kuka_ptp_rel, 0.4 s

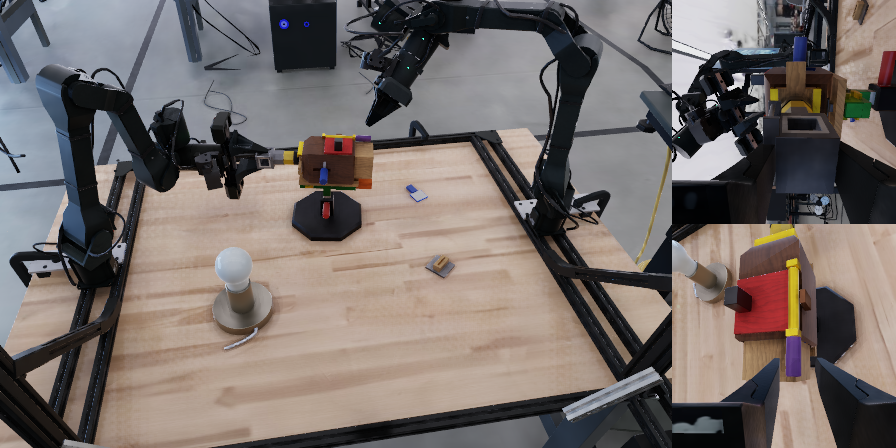R joints -36 97 90 -60 -34 -13, 154 -101 227, -24 60 -77, 91 -15 -40, 22. L joints 48 104 24 84 59 88, 154 123 160, -20 -98 2, 1 -2 -100, 31. Camera -659 95 726, 72 -11 -69, -15 -99 0

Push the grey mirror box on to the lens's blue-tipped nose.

R: PTP_REL {A1 0.06, A2 -0.24, A3 1.18, A4 -2.53, A5 1.92, A6 -6.75}
L: PTP_REL {A1 -0.20, A2 0.25, A3 0.02, A4 0.17, A5 -0.16, A6 0.00}
L: GRIP(55.7)
